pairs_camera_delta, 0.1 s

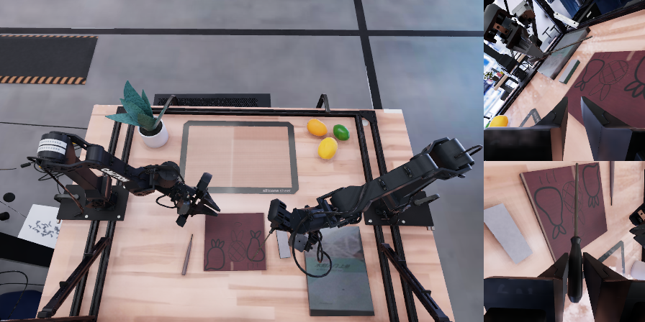R 100 190 888, -63 30 72, -74 -51 -44, 14. L -80 153 924, 86 49 11, -50 80 32, 14. Camera 1001, 1 -43 -90

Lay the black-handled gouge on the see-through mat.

R: position x=-19 y=-7 z=+3 rotation rx=+4.0 ry=-16.9 rz=-6.4 grip=-14 | L: position x=+13 y=-6 z=-12 rotation rx=+11.8 ry=+14.2 rz=+5.9 grip=+7
